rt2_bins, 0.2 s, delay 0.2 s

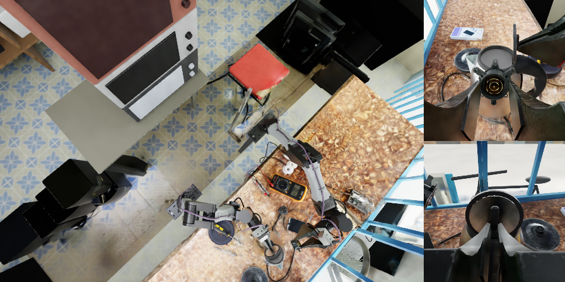R 418 -135 220, 97 -15 18, -16 -99 3, 10. L 491 -25 244, -9 -100 0, -100 9 2, 36. Camera 22 -125 1271, -13 13 -98, 68 73 0

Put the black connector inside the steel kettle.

0 128 128 128 128 128 128 255 128 128 128 128 128 128 255
